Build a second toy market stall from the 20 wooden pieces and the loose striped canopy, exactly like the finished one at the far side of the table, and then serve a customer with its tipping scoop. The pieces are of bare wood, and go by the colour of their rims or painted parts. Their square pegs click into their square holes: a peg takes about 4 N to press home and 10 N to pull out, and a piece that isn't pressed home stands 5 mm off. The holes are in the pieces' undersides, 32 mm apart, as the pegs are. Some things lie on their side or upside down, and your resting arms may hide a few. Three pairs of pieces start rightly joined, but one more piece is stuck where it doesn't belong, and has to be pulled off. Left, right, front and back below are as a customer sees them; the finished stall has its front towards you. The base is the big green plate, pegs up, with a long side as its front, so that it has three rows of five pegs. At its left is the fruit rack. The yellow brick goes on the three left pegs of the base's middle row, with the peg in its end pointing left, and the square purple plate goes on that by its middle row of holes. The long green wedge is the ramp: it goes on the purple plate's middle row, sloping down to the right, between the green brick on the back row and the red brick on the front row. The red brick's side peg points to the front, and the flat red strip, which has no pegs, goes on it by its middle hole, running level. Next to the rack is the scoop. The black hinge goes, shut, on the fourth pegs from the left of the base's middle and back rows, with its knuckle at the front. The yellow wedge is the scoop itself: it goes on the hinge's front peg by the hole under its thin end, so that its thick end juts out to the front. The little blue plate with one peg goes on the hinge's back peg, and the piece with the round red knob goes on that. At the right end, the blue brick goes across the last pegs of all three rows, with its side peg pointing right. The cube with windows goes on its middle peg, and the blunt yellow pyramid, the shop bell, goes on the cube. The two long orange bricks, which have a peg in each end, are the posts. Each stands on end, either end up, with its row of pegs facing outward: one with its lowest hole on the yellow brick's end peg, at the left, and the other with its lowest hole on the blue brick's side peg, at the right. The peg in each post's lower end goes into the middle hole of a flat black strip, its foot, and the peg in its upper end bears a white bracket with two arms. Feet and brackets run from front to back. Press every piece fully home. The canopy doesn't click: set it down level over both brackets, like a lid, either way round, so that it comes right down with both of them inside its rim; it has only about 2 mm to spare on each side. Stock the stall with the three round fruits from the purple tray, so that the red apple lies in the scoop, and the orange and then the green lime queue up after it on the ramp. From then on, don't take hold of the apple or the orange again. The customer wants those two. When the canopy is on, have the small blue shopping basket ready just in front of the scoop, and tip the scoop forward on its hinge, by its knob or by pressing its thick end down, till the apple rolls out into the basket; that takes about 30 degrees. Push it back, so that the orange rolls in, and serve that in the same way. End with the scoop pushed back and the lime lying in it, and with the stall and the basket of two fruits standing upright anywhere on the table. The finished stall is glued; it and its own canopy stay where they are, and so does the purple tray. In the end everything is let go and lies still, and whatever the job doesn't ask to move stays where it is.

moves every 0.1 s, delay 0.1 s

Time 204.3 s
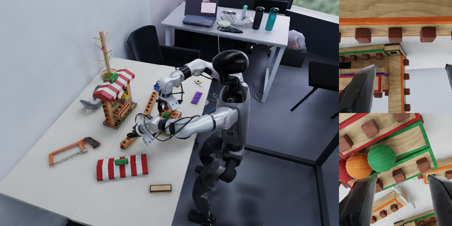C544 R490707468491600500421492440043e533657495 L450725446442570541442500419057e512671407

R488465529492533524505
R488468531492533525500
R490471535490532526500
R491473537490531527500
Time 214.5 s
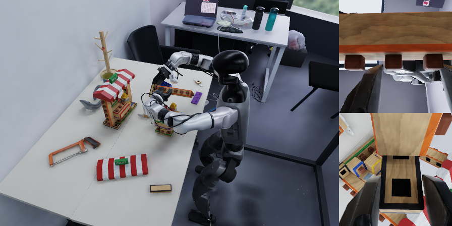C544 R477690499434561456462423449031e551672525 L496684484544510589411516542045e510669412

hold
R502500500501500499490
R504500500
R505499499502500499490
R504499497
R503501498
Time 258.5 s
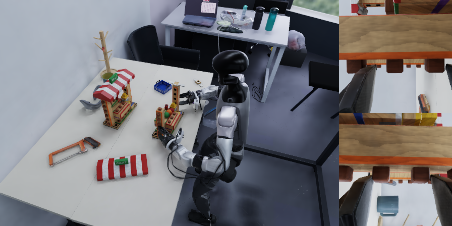C544 R508722505406500465500400500045e594710513 L485722448440500580500600500057e549707388

L499500501500500500476
L499500501500499500476
L499500500500499500487
L499499500500500500489
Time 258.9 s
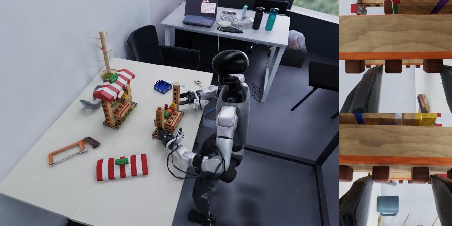C544 R508722505406500465500400500045e594710513 L485722449439500579500600500045e549707388

L499499500500500500489
L499499500500500500489
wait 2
R500498494499498500490 L504498505501503500490
R500496489499496501490 L509496511502506500490
R500493484498495502490 L514495515504509500490
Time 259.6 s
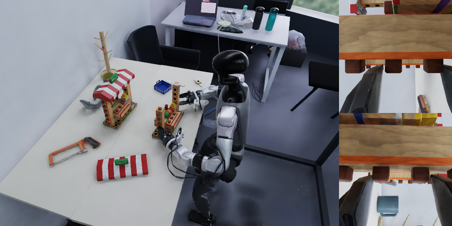C544 R508722505407501465499400500045e594710513 L485722449440500580500600500045e549707388

R500491481497494503490 L517494519505511500490
R500491483497494504490 L517494517505511499490
R501491486497495504490 L515494514504509499490
R501492487497495504490 L515494513504508499490
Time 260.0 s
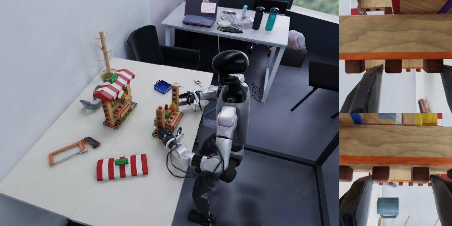C544 R508722503407501464499400500045e594711512 L485722450441500581500600500045e548707388

R501491487497495503490 L515494514504508500490
R502492487497495503490 L515494514504508500490
R501491487497495503490 L515494514504508500490
R501491487497495503490 L515494514504508500490
R502492487497494503490 L515494514504508500490
R502492487497494504490 L515494514504508500490
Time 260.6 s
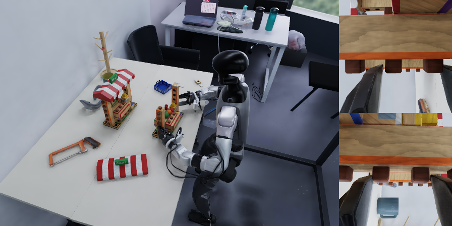C544 R507722503407501464499400500045e594711512 L485722450441500581500600500045e548707388

R502492488497494504490 L515494514504508500490
R502492488497495503490 L515494514504508500490
R502491487497495503490 L515494514504508500490
R501491487497495503490 L515494514504508500490
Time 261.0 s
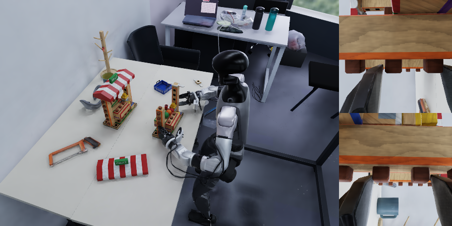C544 R507722503407501464499400500045e594711512 L485722450441500581500600500045e548707388

R501491487497494503490 L515494514504508500490
R502492488497494503490 L515494514504508500490
R502492488497495503490 L515494514504508500490
R501496494498497502490 L507497507502504500490
R500500500500500500490 L500499499500500500490
R500500500500500500514 L500499500500500500514
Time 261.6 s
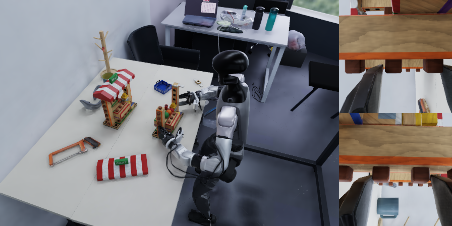C544 R507722503407501464499400500045e594711512 L485722450441500581500600500045e548707388

R500499499500500500513 L501499501500501500513
R500499499499499501509 L501499501501500500509
R500495501
R500496501
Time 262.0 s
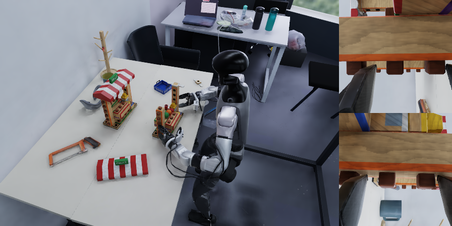C544 R508724502407503463497400500057e593711512 L485722450442500581500600500057e548707388

R500496502
R500496502
R500498502
R500498501
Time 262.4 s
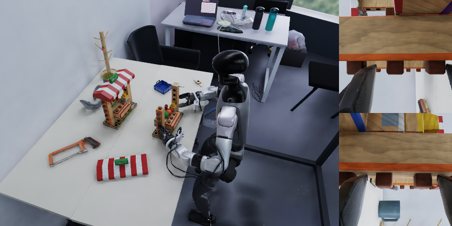C544 R508723502407501463499400501057e593711512 L485722450441500581500600500057e548707388

hold
hold
hold
R509499504 L507500492
R517500508 L513500483
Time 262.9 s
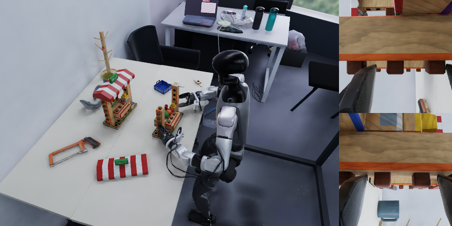C544 R508723502407501463499400501057e594711512 L485722450441500581501600500057e549707387

R525500518493506500500 L516492468500499494500
R526500526486512501500 L514482456500496489500
R528499537477519502492 L510472455497495488500
R529499544471524502492 L504466460495495490500
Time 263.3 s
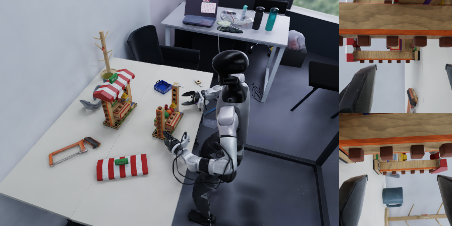C544 R516723509404498471499401511055e601708511 L493721438441509580511599497057e555699380

R529501548467527502500 L497472477496496496500
R528500547467528502500 L494482490
R527501546467527502500 L494492497
R526502545467527501500 L495498495
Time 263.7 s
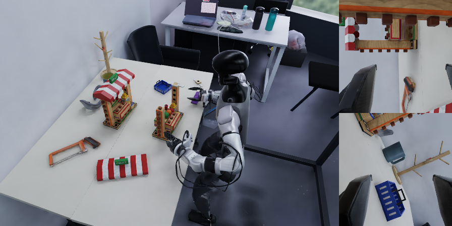C544 R526723524401490505511412545050e608707505 L494714431440516579518598493057e558689375

R523501544467527502500 L495499495
R522502543466528502500 L496500495
R521504543466527501500 L497501496
R521506542466527501500 L498501497
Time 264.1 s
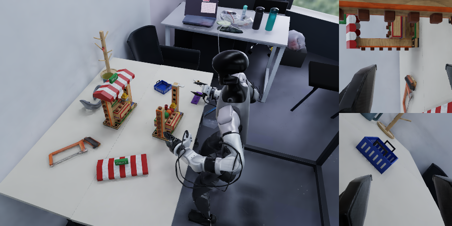C544 R534723540408497540532435569050e611707499 L493713431439516578517598494057e558689375

R520508542466527501500 L498500498
R521510541466527500500 L499500499
R521513542466526500500
R520514543466526500500
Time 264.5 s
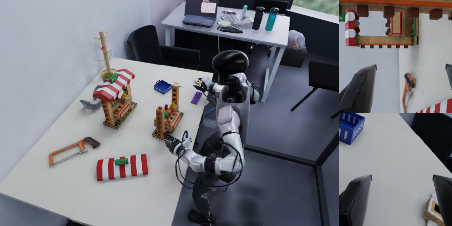C544 R540725555426517565558466574050e611708499 L493714430439516577518598493057e558689375

R521516544467526500500
R522519544468526499500
R519521536476520498500
R516523528482514498500
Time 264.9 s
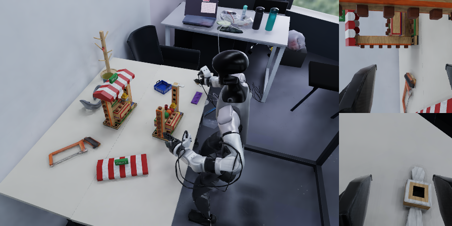C544 R544729569446541573579494562050e604710506 L493714430439516577518598493057e558689375

R512517515491508498500
R509509508496504498500
R506503503
R504501502
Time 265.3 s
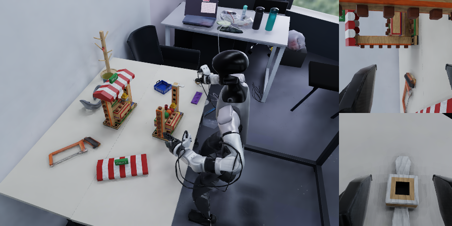C544 R547734574453550572584501554050e600710509 L493714430439516577518598493057e558689375

R504500502
R504500502
R503500502
R503500501
R502500501
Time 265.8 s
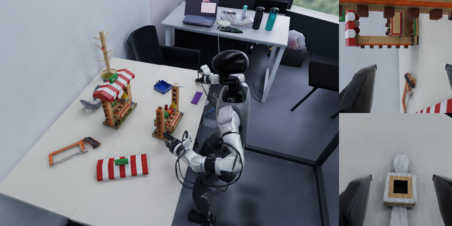C544 R547734574453551572584501554050e600710509 L493714430439516577518598493057e558689375

hold
hold
hold
R498507502501502500500
